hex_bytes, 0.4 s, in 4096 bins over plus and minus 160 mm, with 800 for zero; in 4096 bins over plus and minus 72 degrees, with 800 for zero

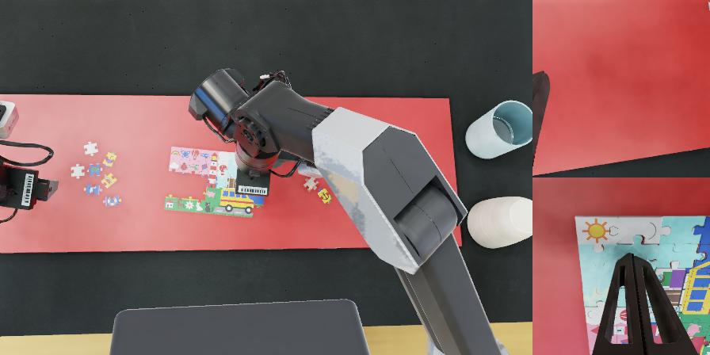R 47 826 178, 0 100 1, -8 1 -100, 2. L -281 769 146, 5 96 27, 99 -1 -16, 95. Camera 852, 8 98 19, 100 -8 0

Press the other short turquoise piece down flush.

82981E7F37F7806802BE5800800800800800800000
